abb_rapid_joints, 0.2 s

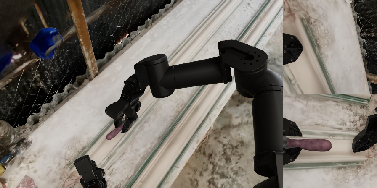R joints -95 -64 113 -96 -31 15 54, 478 -259 89, 4 37 -93, 100 5 6, 23. L joints -28 14 -50 -104 59 51 47, 485 -80 42, 67 -32 -67, -42 -91 2, 0. Camera 172 -11 932, 34 -43 -84, -79 -62 0
T_ROB_R: MoveAbsJ [-95.1,-64.4,112.9,-95.9,-30.6,15.4,54.0], vmax, fine, tool0;
T_ROB_R: g_MoveTo 23.1;
T_ROB_L: MoveAbsJ [-27.5,14.1,-49.6,-103.8,59.3,51.5,47.3], vmax, fine, tool0;
T_ROB_L: g_MoveTo 0.0;

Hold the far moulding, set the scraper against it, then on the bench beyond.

T_ROB_R: MoveAbsJ [-94.0,-62.8,112.7,-92.7,-30.9,13.3,53.9], vmax, fine, tool0;
T_ROB_R: g_MoveTo 0.0;
T_ROB_L: MoveAbsJ [-29.1,15.5,-52.1,-102.3,61.5,49.6,48.1], vmax, fine, tool0;
